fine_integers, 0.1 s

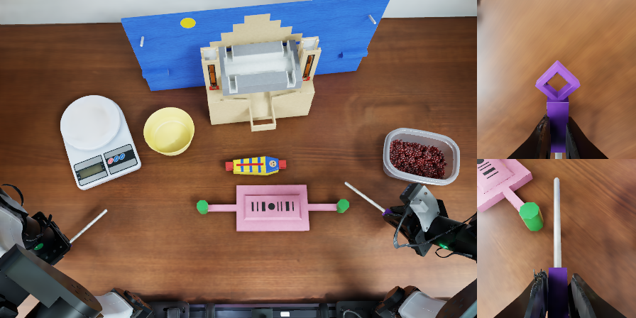R 205 -279 63, 46 58 -67, 75 -66 -5, 14. L 142 427 46, -7 -1 -100, 70 71 -5, 13. Camera 29 38 895, 35 1 -94, -1 -100 -1
20461,-27854,6265,-23566,-10324,-10055,1365,14229,42698,4580,-11777,-28473,502,1344

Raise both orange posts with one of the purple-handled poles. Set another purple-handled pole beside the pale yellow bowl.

21054,-27210,10192,-24028,-10571,-9922,0,18621,38089,6245,-13432,-27965,-257,0
